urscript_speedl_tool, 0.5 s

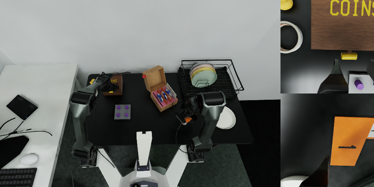R 327 1029 435, 20 97 12, -53 1 85, 79. L -227 965 600, -2 97 25, 100 1 3, 49. Camera 1078, -1 86 51, 100 1 0

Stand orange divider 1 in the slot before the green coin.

speedl(in_tool([0.000, 0.001, 0.046, 0.00, -0.01, 0.00]), a=5) # right
rq_move(51) # right
speedl(in_tool([0.000, 0.000, 0.000, 0.00, 0.00, 0.00]), a=5) # left
rq_move(126) # left
